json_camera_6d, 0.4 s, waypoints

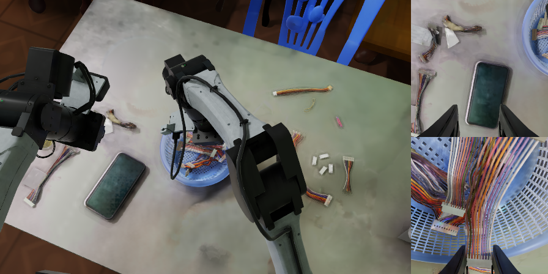R 32 1 887, 30 42 86, 6 -91 42, 22. L -220 -13 728, 11 7 99, 95 28 -13, 34. Camera 872, 0 -42 -91
{"right": {"position": [0.032, 0.001, 0.887], "rotation": [-0.951, 0.072, 0.300, 0.063, -0.907, 0.417], "gripper": 0.022}, "left": {"position": [-0.220, -0.013, 0.728], "rotation": [0.284, -0.958, 0.041, 0.952, 0.277, -0.126], "gripper": 0.034}}

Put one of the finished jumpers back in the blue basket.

{"right": {"position": [0.031, 0.014, 0.912], "rotation": [-0.943, 0.090, 0.321, 0.064, -0.896, 0.439], "gripper": 0.014}, "left": {"position": [-0.220, -0.013, 0.728], "rotation": [0.284, -0.958, 0.043, 0.953, 0.277, -0.125], "gripper": 0.034}}
